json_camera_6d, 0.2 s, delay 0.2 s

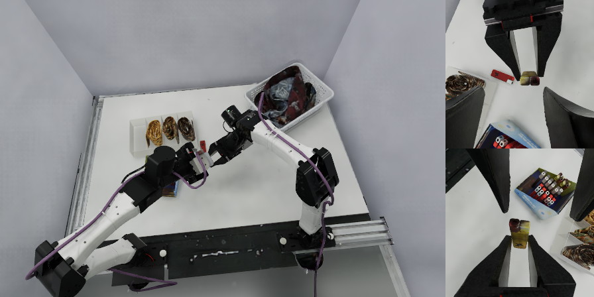R -40 43 910, -52 49 70, -60 -79 11, 23. L -76 38 851, 69 -34 64, 47 88 -5, 66. Camera 987, -2 -48 -87
{"right": {"position": [-0.040, 0.043, 0.910], "rotation": [-0.605, 0.366, -0.708, -0.604, -0.789, 0.109], "gripper": 0.023}, "left": {"position": [-0.076, 0.038, 0.851], "rotation": [0.546, -0.338, -0.767, 0.474, 0.879, -0.050], "gripper": 0.066}}

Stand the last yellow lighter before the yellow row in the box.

{"right": {"position": [-0.048, 0.023, 0.901], "rotation": [-0.617, 0.377, -0.691, -0.567, -0.822, 0.058], "gripper": 0.012}, "left": {"position": [-0.066, 0.034, 0.859], "rotation": [0.533, -0.329, -0.780, 0.469, 0.882, -0.051], "gripper": 0.066}}
